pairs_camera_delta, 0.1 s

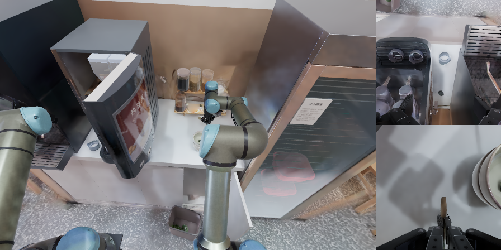R 140 -4 1218, 1 71 70, -81 43 -41, 5. L -574 -17 712, 0 22 98, -100 -5 1, 88. Camera 969, 3 -68 -73

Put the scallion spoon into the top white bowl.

R: position x=+8 y=+4 z=-60 rotation rx=-3.5 ry=-4.8 rz=-12.8 grip=-4 | L: position x=+0 y=+0 z=+0
